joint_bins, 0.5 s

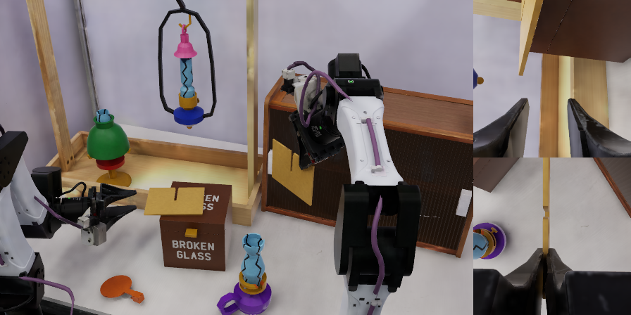R joints 16 85 96 -61 -24 -28, 325 -154 293, 43 56 -71, 79 -61 0, 4. L joints 14 86 11 54 74 96, 298 224 124, 49 -87 -10, -26 -4 -96, 30. Camera -545 -301 884, 79 26 -55, 31 -95 0

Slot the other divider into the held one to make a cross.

128 128 128 128 128 128 0 127 134 122 143 137 141 90
